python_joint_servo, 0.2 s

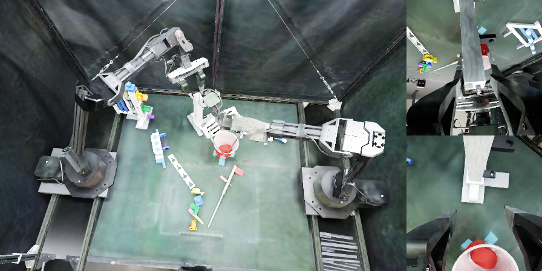R joints -17 13 7 -27 39 47, 215 8 141, 42 38 -82, 68 -73 1, 60. L joints 48 32 -38 -34 101 -82, 284 69 231, -43 -35 -83, 60 -80 2, 38. Camera -229 14 984, 42 2 -91, 8 -100 1
right.servo_j([-0.291, 0.221, 0.122, -0.478, 0.686, 0.828])
right.gripper.move(0.060)
left.servo_j([0.841, 0.559, -0.668, -0.585, 1.760, -1.432])
left.gripper.move(0.038)

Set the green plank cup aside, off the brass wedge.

left.servo_j([0.828, 0.480, -0.628, -0.635, 1.805, -1.449])
left.gripper.move(0.029)
